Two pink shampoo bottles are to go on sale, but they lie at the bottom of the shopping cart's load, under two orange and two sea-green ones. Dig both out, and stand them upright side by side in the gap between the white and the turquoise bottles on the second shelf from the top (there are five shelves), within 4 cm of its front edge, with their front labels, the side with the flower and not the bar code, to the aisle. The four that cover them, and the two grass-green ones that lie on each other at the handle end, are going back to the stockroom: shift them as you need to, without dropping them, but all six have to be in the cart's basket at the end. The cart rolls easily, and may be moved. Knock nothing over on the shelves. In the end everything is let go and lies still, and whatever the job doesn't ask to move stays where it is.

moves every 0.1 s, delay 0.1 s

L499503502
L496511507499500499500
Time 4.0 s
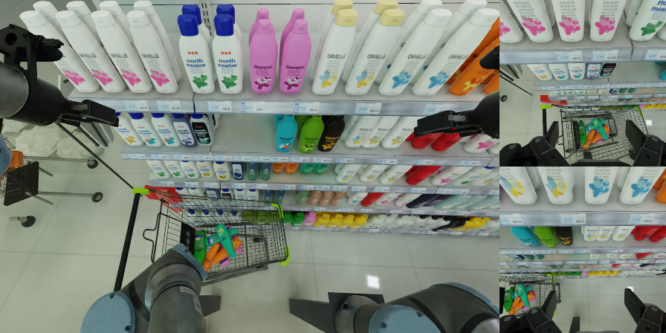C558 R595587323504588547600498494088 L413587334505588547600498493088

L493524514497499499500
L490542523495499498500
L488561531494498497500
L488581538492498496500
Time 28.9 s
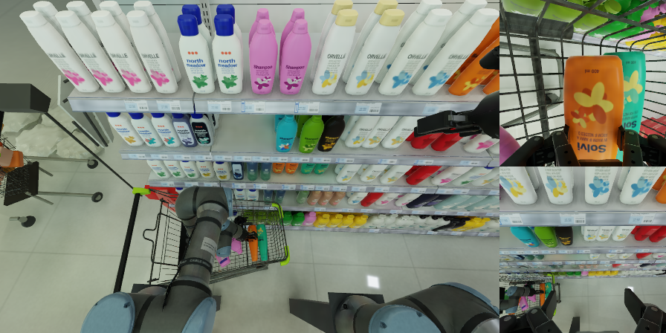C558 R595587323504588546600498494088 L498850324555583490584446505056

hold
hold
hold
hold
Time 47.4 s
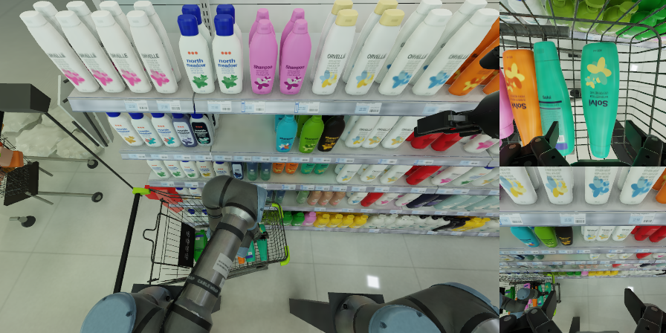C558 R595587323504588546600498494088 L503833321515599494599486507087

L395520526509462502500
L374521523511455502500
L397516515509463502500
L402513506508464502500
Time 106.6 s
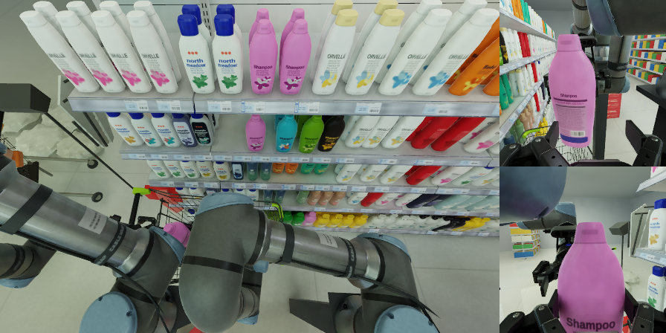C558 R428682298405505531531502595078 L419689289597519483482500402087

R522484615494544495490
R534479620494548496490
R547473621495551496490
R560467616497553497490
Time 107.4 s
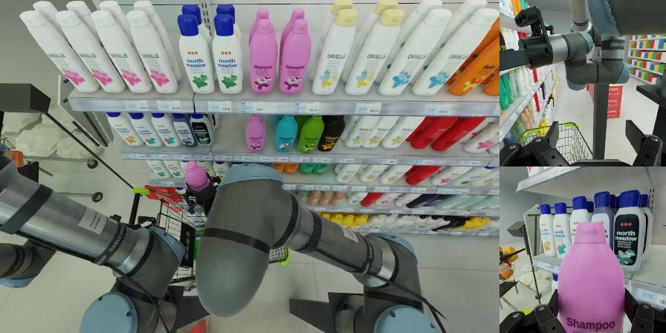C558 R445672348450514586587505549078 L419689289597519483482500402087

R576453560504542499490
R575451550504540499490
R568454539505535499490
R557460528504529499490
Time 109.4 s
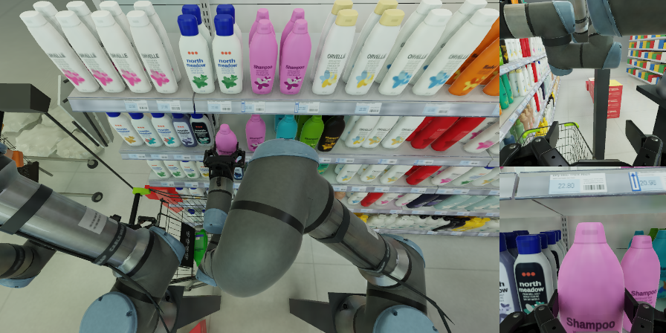C558 R474653374505508600600502495078 L419689289597519483482500402087

R506518571509500498490
R507513552507500498490
R505508532505500499490
R503505517
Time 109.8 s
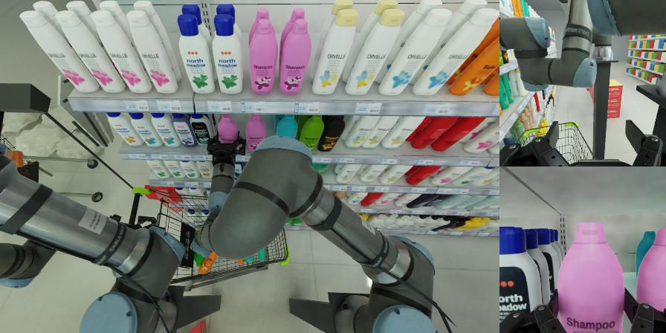C558 R475657391505502600600501495078 L419689289597519483482500402087

R502503508
R501503503
R500502501
R500502500
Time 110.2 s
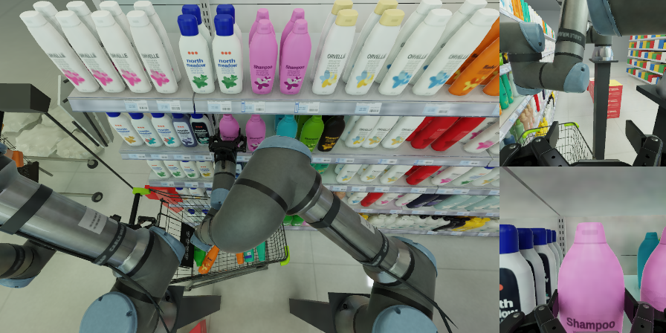C558 R476658394505500600600501495078 L419689289597519483482500402087

hold
hold
hold
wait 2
R500500500500500500514
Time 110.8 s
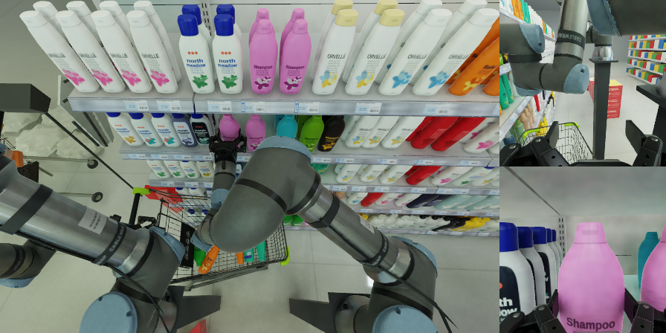C558 R476658394505500600600501495078 L419689289597519483482500402087

R500500500500500500510
R500500500500500500510
R500499500500500500510
R500499500500500500510
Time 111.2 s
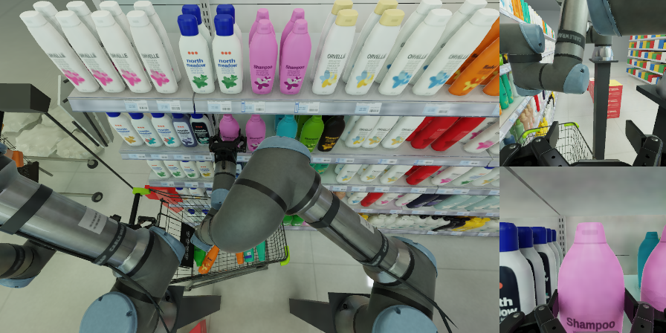C558 R476658394505500600600501495083 L419689289597519483482500402087

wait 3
R496500481
R492501438
R493501399
R497500390
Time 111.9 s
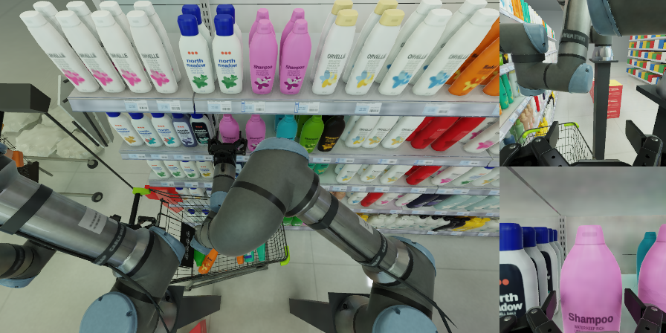C558 R475658389505500600600501495088 L419689289597519483482500402087

R500499411
R503499441
R503499468
R502500485
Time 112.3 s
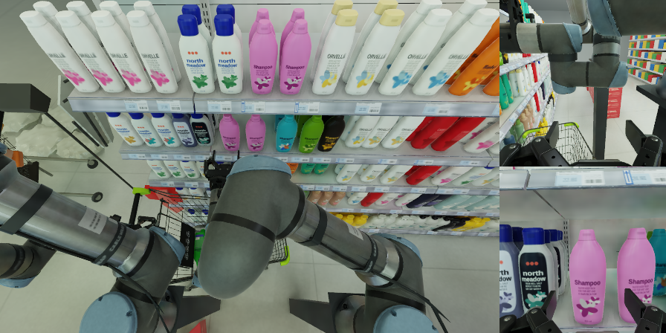C558 R474658367505500600600501495088 L419689289597519483482500402087

R501500493
R500500497
hold
hold
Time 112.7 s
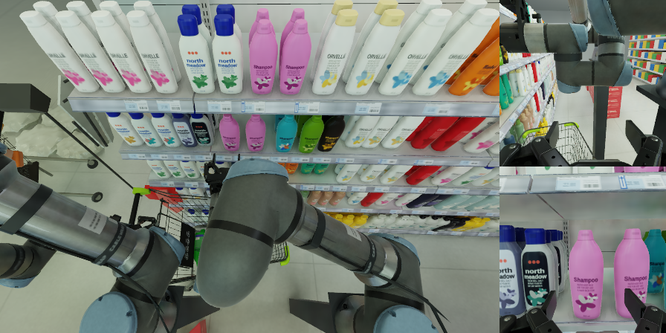C558 R474658364505500600600501495088 L419689289597519483482500402087

hold
hold
hold
hold
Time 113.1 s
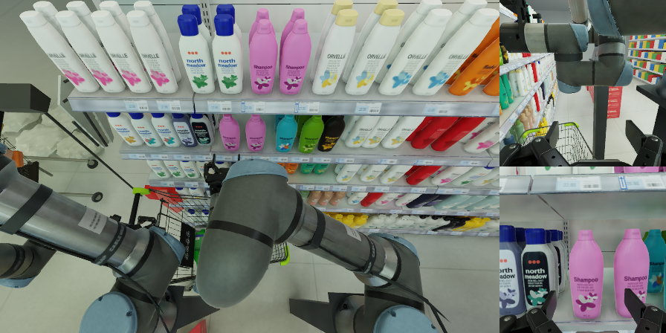C558 R474658364505500600600501495088 L419689289597519483482500402087

hold
hold
hold
hold
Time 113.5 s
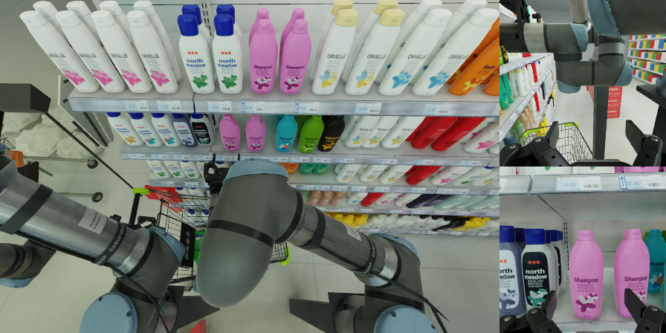C558 R474658364505500600600501495088 L419689289597519483482500402087

hold
hold
hold
hold
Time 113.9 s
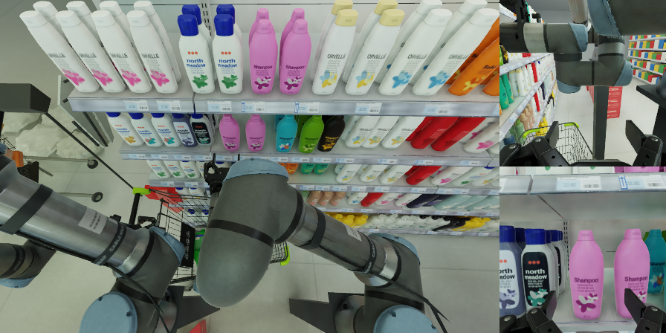C558 R474658364505500600600501495088 L419689289597519483482500402087

done
